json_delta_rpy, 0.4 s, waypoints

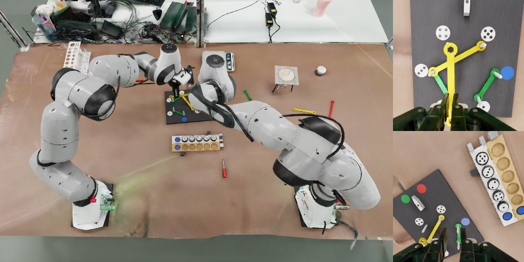R 405 15 193, 11 13 -99, -91 41 -4, 23. L 528 140 89, -1 -2 -100, -99 -14 1, 9. Camera -300 28 1286, 45 0 -89, 0 -100 0

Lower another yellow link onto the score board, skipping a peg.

{"right": {"rotation": {"roll": 0.0, "pitch": 0.0, "yaw": -0.1}}, "left": {"position": {"x": 11.6, "y": -7.5, "z": -21.1}, "rotation": {"roll": 1.0, "pitch": -0.5, "yaw": -1.7}, "grip": 0.00}}
